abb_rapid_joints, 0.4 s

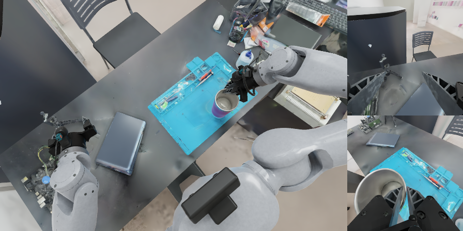R joints -55 33 23 -125 67 9 37, 258 -322 177, 34 46 -82, 75 -66 -6, 7. L joints 74 -33 -77 -134 -103 50 62, 462 206 271, 81 -10 -58, -13 -99 -2, 83. Camera 138 30 953, 21 -16 -97, -61 -79 0
T_ROB_R: MoveAbsJ [-55.4,33.2,23.2,-125.0,66.6,9.4,37.3], vmax, fine, tool0;
T_ROB_R: g_MoveTo 7.2;
T_ROB_L: MoveAbsJ [73.9,-33.3,-76.9,-134.0,-103.1,49.7,61.8], vmax, fine, tool0;
T_ROB_L: g_MoveTo 82.6;

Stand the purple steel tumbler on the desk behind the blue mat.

T_ROB_R: MoveAbsJ [-55.2,33.1,23.4,-125.1,66.8,9.4,37.3], vmax, fine, tool0;
T_ROB_R: g_MoveTo 0.0;
